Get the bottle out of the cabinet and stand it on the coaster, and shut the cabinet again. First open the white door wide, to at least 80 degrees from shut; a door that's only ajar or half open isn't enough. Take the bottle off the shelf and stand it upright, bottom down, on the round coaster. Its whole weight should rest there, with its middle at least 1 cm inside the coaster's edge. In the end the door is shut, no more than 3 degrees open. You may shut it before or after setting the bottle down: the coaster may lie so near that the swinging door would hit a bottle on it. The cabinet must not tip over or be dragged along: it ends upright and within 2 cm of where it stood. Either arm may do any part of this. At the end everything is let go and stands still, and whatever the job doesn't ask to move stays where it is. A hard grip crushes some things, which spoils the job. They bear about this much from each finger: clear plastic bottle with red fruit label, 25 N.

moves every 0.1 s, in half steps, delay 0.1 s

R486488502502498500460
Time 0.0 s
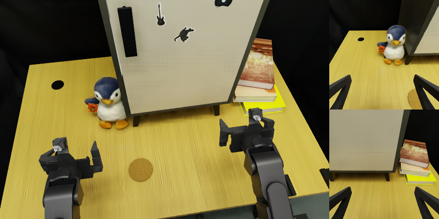C556 R552656349487535593599497515099e580669236 L437661329487538591599500514099e444669211

R471476505504496503460
R438448510509490506461
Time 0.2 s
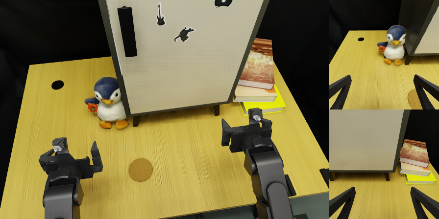C556 R552656349487535593599497515076e580669236 L437661329487538591599500514099e444669211

R404418515517484507481
R380398517521480509500
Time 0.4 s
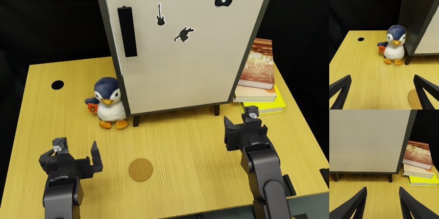C556 R546653350483533593598498519048e578670239 L437661329487538591599500514099e444669211

R378396516519480509500
R376394516519480509500
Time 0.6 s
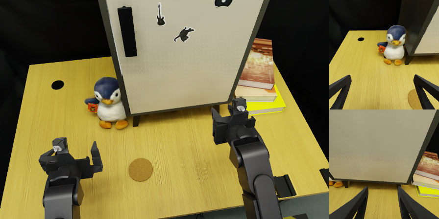C556 R535644352476527593597499525046e573670245 L437661329487538591599500514099e444669211

R374392516521480509500
R376396514521480509500e451482587
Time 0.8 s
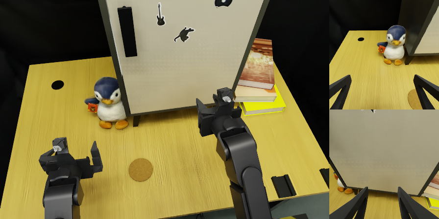C556 R524635353469521593595500532046e567669252 L437661329487538591599500514099e444669211

R376402514517480509500e456474592
R378412516515480505500
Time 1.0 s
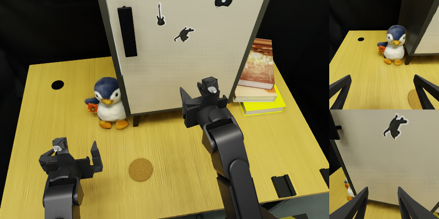C556 R512624355463514592593500538046e562668260 L437661329487538591599500514099e444669211

R380414515515480509500
R397428511511484508500e461464577
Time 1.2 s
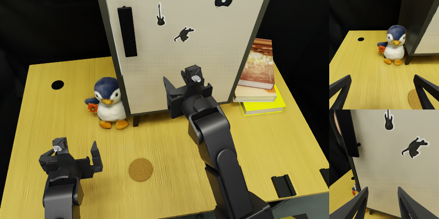C556 R501616356456508590590500544046e558665268 L437661329487538591599500514099e444669211

R415440510510486504500e482462574
R438460508508488499500
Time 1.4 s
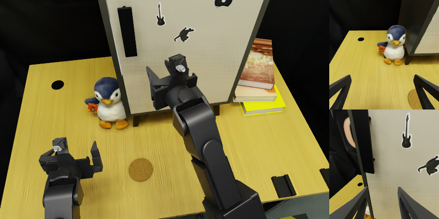C556 R492609357452503588588502548046e553662274 L437661329487538591599500514099e444669211

R462478510504494501500
R479492505e506486525
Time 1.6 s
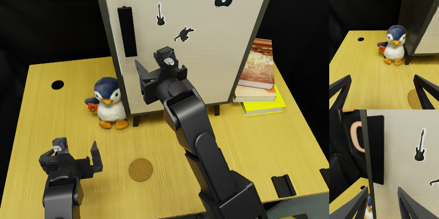C556 R487605358449501586586500551046e552659279 L437661329487538591599500514099e444669211

R484492499e509488520
R490490498
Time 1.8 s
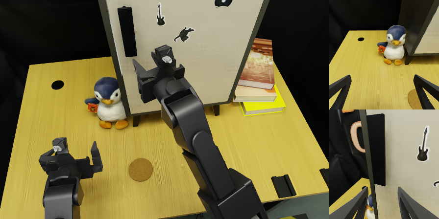C556 R485605358448501586586502552046e552659280 L437661329487538591599500514099e444669211

hold
hold
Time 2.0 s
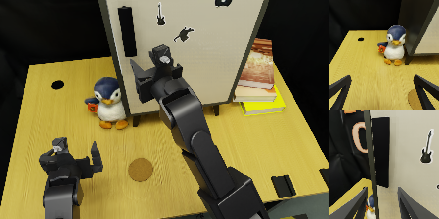C556 R485604358448501585585501552046e553658281 L437661329487538591599500514099e444669211

hold
hold
hold
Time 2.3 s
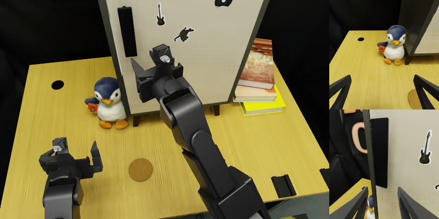C556 R485604358448500585585501552046e553658281 L437661329487538591599500514099e444669211

hold
hold
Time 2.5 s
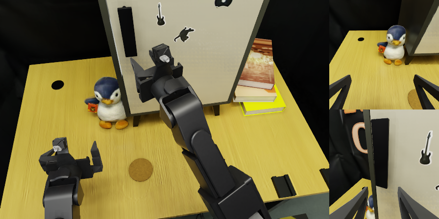C556 R485604358448500585585501552046e553658282 L437661329487538591599500514099e444669211

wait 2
R487500516
R474500534
R461500550
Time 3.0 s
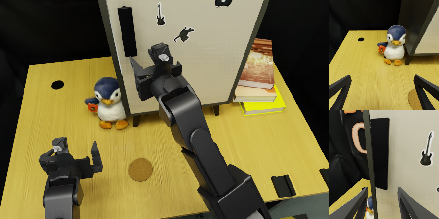C556 R484604360448500586586500552046e553657283 L437661329487538591599500514099e444669211

R452502555e489460553
R456502544e494462550
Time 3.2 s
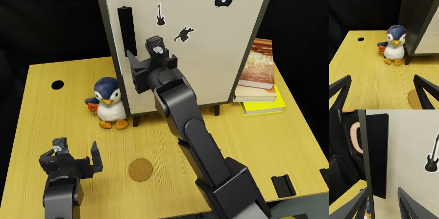C556 R481604366449500586586501551046e552654287 L437661329487538591599500514099e444669211

R465502529501498494500
R491510517498502498479
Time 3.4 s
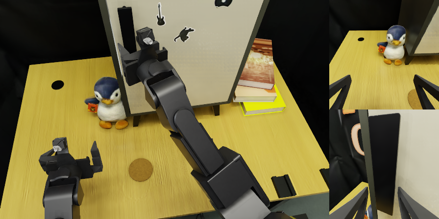C556 R476603369448499585585501552046e551650292 L437661329487538591599500514099e444669211

R497510506498500498479
R498502498500500500489
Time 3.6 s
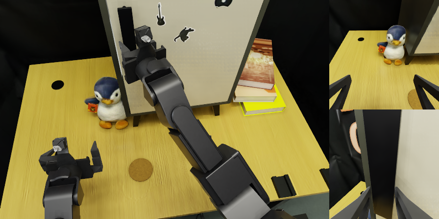C556 R476604371448500586586500552033e551650293 L437661329487538591599500514099e444669211

hold
hold
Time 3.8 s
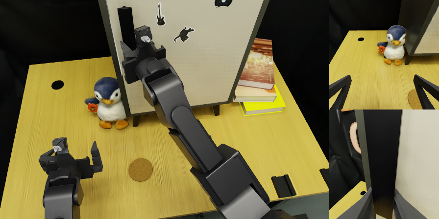C556 R476604371448500585585500552029e551650293 L437661329487538591599500514099e444669211

hold
R498500498500500500507
hold
R500500486500494500500
R504500474500490500500
R514496450502482502500e551508496
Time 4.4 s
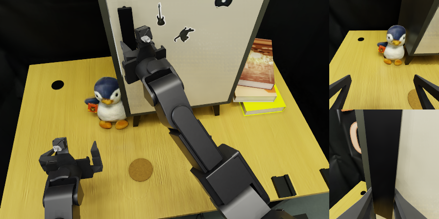C556 R476604370447501585585500553029e552650293 L437661329487538591599500514099e444669211

R520494428502478502500e566512491
R534496404504472499500
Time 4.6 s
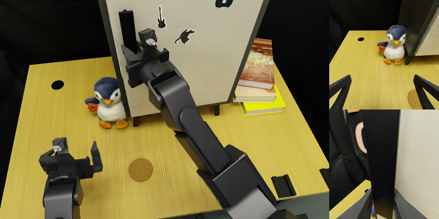C556 R477604366441501581581501559029e557650292 L437661329487538591599500514099e444669211

R544494394502466500500
R557494390502466502500
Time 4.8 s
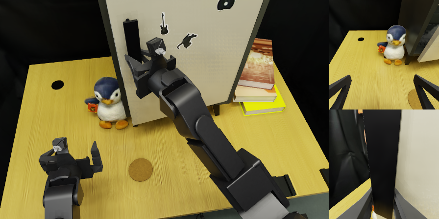C556 R480604357433501574574500567029e565652291 L437661329487538591599500514099e444669211

R564494393504468503500
R571494400504470503500
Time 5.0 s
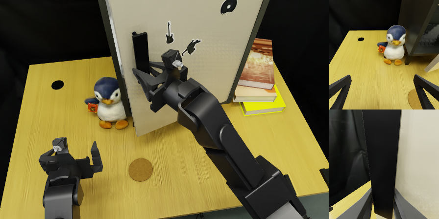C556 R486604347425501566566501575029e574653287 L437661329487538591599500514099e444669211

R576492405502472500500
R578492418502474500500
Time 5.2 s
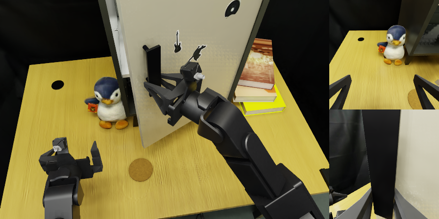C556 R492604338418500557557501582029e585654282 L437661329487538591599500514099e444669211

R581492424504476501500
R582494434504480501500
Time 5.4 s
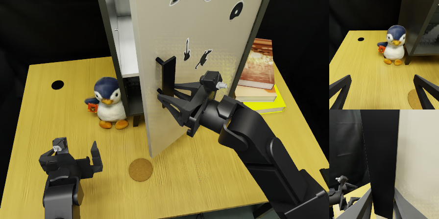C556 R500604331412501548548502588030e595652278 L437661329487538591599500514099e444669211

R579496438504480499500e593476440
R577494448504482499500
